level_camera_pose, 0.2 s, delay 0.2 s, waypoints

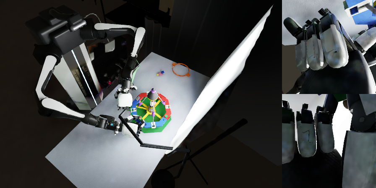R -6 898 385, 62 -1 78, -78 -3 62, 21, tips 39 91 66, 40 45 72, 23 74 8, 39 72 -5, 53 72 -17. L -162 912 521, -78 61 9, 21 41 -89, 39, tips 29 -105 73, 31 -40 75, 20 -74 9, 32 -73 -5, 47 -73 -20. Camera 1024, 0 84 54, 100 0 0
R498725346562499578422497562021t500500500i500500500m500500500r500500500l500500500 L459728380422561509521541411039t500500500i500500500m500500500r500500500l500500500

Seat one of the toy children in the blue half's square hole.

R498727346563500578422498563000 L459728380421561509522541411045i500499500
